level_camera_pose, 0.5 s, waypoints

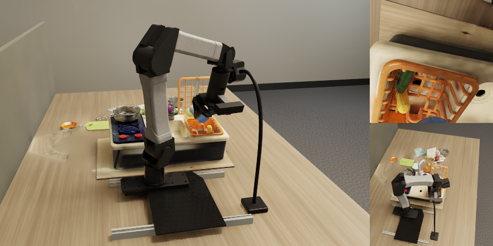R 65 437 1137, -16 97 20, -88 -5 -47, 44. Camera 597, 0 38 92, 100 -1 0
R516609534484597520412495453044

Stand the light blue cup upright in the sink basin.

R507610531531595503440522423033
